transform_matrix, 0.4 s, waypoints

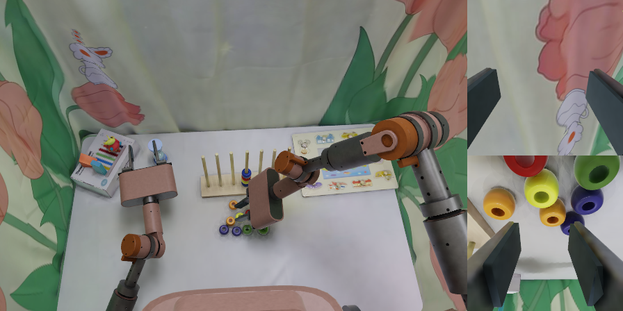R 396 -11 62, 0 57 -82, -100 0 0, 33. L 557 253 175, 98 18 0, -18 98 0, 59. Camera -8 -2 1171, 47 0 -88, -4 -100 -2
right matrix: 0.001 -1.000 -0.004 0.396 -0.818 -0.003 0.575 -0.011 -0.575 0.002 -0.818 0.062; gripper: 0.033
left matrix: 0.000 -0.179 0.984 0.557 0.002 0.984 0.179 0.253 -1.000 0.002 0.000 0.175; gripper: 0.059

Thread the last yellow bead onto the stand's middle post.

right matrix: 0.005 -1.000 -0.004 0.399 -0.817 -0.007 0.577 -0.011 -0.577 0.000 -0.817 0.055
left matrix: -0.003 -0.180 0.984 0.557 0.003 0.984 0.180 0.251 -1.000 0.004 -0.003 0.173; gripper: 0.060
